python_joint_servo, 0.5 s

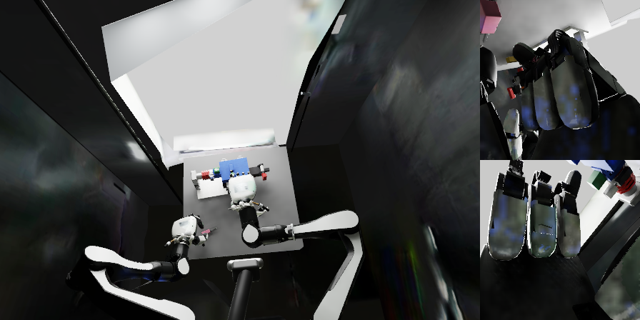R joints -14 -85 42 -99 -82 35, 439 30 164, 30 66 -69, -93 3 -37, 77, tips 44 121 73, 49 19 82, 23 78 2, 36 76 -13, 48 75 -28. L joints 60 -49 24 117 71 -103, 306 168 47, 27 -76 -59, 93 36 -4, 18, tips 30 -97 64, 34 -57 69, 9 -85 -1, 27 -83 -16, 40 -82 -29. Camera 74 8 1189, 43 0 -90, -4 -100 -2
right.servo_j([-0.242, -1.477, 0.741, -1.723, -1.438, 0.609])
right.gripper.move(0.077)
right.move_thumb(0.044, 0.121, 0.073)
right.move_index(0.049, 0.019, 0.082)
right.move_middle(0.023, 0.078, 0.002)
right.move_ring(0.036, 0.076, -0.013)
right.move_little(0.048, 0.075, -0.028)
left.servo_j([1.054, -0.859, 0.414, 2.046, 1.236, -1.804])
left.gripper.move(0.018)
left.move_thumb(0.030, -0.097, 0.064)
left.move_index(0.034, -0.057, 0.069)
left.move_middle(0.009, -0.085, -0.001)
left.move_ring(0.027, -0.083, -0.016)
left.move_little(0.040, -0.082, -0.029)

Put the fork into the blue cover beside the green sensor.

right.gripper.move(0.083)
right.move_thumb(0.044, 0.120, 0.073)
right.move_index(0.049, 0.020, 0.082)
left.servo_j([1.086, -0.931, 0.465, 2.035, 1.266, -1.823])
left.gripper.move(0.026)
left.move_thumb(0.030, -0.098, 0.064)
left.move_index(0.034, -0.056, 0.069)
